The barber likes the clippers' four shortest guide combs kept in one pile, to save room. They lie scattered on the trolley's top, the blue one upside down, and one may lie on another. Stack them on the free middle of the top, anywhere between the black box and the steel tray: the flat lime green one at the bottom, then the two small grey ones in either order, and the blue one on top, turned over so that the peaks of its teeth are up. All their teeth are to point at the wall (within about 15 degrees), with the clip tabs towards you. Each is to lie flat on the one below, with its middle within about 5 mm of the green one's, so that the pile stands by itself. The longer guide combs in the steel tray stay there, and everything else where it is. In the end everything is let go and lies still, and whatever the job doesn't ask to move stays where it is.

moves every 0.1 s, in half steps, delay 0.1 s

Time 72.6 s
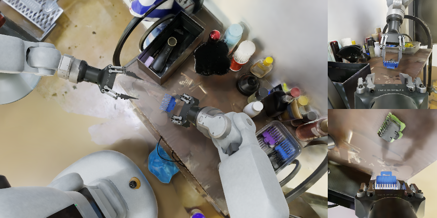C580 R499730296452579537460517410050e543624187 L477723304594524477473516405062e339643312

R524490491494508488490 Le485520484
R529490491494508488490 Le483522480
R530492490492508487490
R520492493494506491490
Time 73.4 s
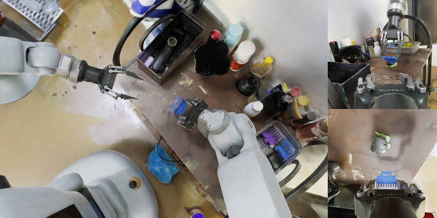C580 R507729293464587535433502426050e543621183 L478723304594524477472517405062e337646309

R502496501471578533490
R502496501471578533490e501504498
R499496502469578535490e497484508 Le487520480
R505500496465578531490 Le485524479
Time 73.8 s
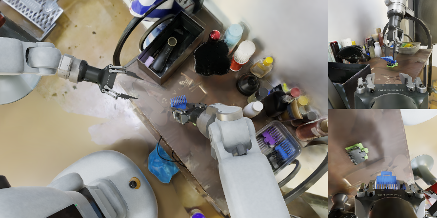C580 R508729293462585537408468478050e545626181 L478723304594524477472517405062e336648308

R506500499466578532490
R502498501468578533490e491470516
R504498501471570529490e489458519
R511498498473564523490
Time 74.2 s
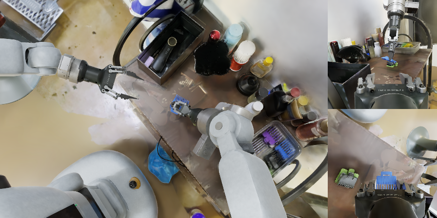C580 R508730291462584538424448539050e544624183 L478723304594523477473517405062e334650306

R521498495482538507490 Le489518482
R528498489486512492490 Le489520482
R529492491488506489490
R531490495490506487490
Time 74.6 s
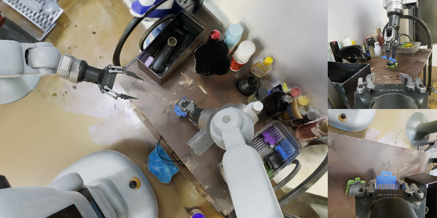C580 R512731288468588534438453563050e542619186 L478723304594523477473517405062e333652304

R526492495492506491490
R524494495490506493490e499500504
R526496492487506490490e498504506
R518494499490506493490 Le492514487
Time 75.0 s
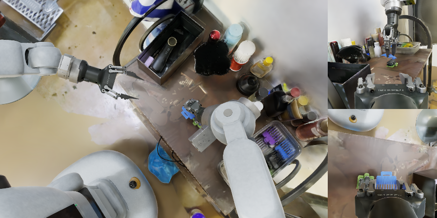C580 R518730286476593528438463569050e541616188 L478723304594523477472517405062e333653304

R516494499490504493490 Le492514487
R520494497490504493490
R516494499494504495490e500510503
R514496498494504495490e504518501
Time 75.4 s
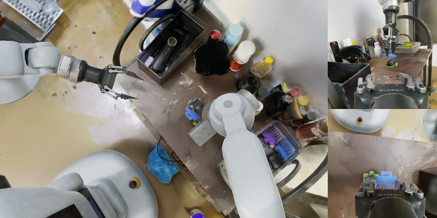C580 R521729285481596521438471573050e539616191 L478723304594523477473517405062e333654303

R511498498492504497490
R513496500492504497490
R510496500492502497490
R511498498492502497490e501518508
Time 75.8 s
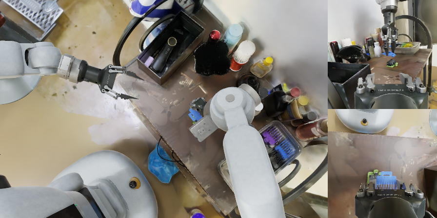C580 R523729284484597516440477576050e539618192 L478723304594523477472517405062e332654302

R514496498494502495490e504522505 Le496510489
R507498500494504498490 Le496510489
R510498500492504497490
R505498504
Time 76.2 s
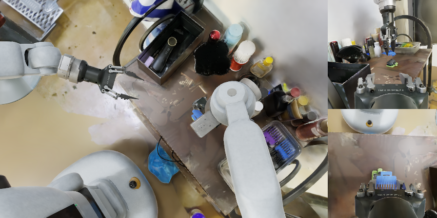C580 R526729282487599511441483579050e539621194 L478723304594523477472517405062e332655301

R504500501495502496490e502524504
R508502496491504496490e501530508
R503504500491504498490
R506502502491504496490
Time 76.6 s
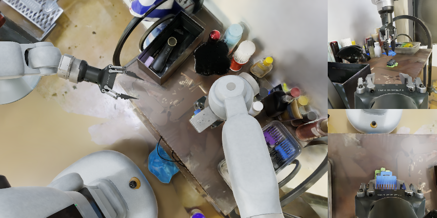C580 R527729282490599505442490581050e538624197 L478723304594523477473517405062e332655301

R507502500489504494490
R508504499489504494490
R507504500494504498490e495514514
Re500512503
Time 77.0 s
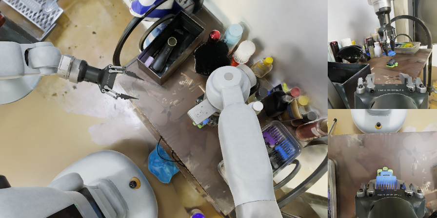C580 R528730281493600498443498582050e536624201 L478723304594523477472517405062e332656301

hold
R503496500
R503496500
R502496501
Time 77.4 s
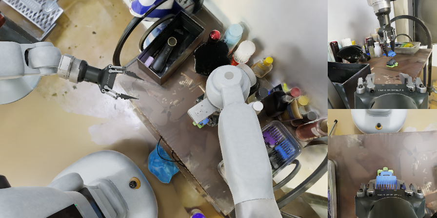C580 R528730281493600498444498583050e536626201 L478723304594523477472517405062e332656301

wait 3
R495516496
R489532492498498499490
R487538488
R486536489
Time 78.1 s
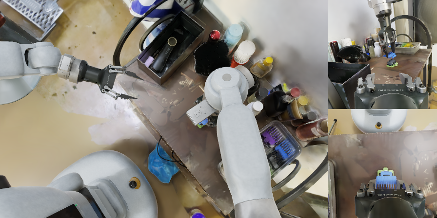C580 R528733281493600498444498583050e536627201 L478723304594523477472517405062e332656301

R491524496
R494518495
R497512498
R498510499
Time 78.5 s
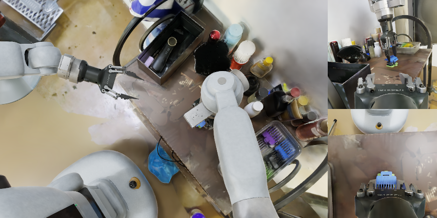C580 R527737280493600497444498583050e536629202 L478723304594523477472517405062e332656301

R498508499500500500514
R498506499500500500511
R498504499500500500508
R498504499
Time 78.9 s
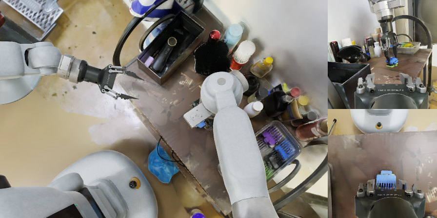C580 R526738280493600498444498583059e536629202 L478723304594523477472517405062e332656301

R498504499
R498504499
hold
R500486500
